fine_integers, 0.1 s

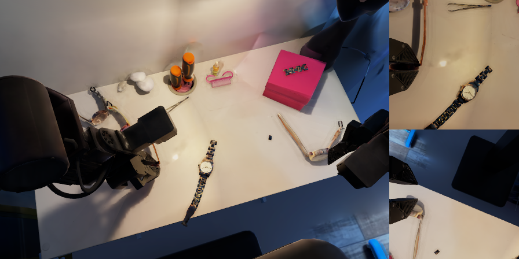R 224 -310 89, -4 10 -99, 93 38 0, 22. L 331 64 37, 6 -30 -95, -98 -21 0, 10. Camera 163 13 698, 33 -9 -94, -27 -96 0
22403,-30952,8863,-17071,-25338,-927,2153,33125,6389,3674,22732,-18403,3492,1049

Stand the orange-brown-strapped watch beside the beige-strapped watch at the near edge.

22425,-30975,8888,-17045,-25353,-910,2212,33472,6305,5044,22745,-18458,3668,0
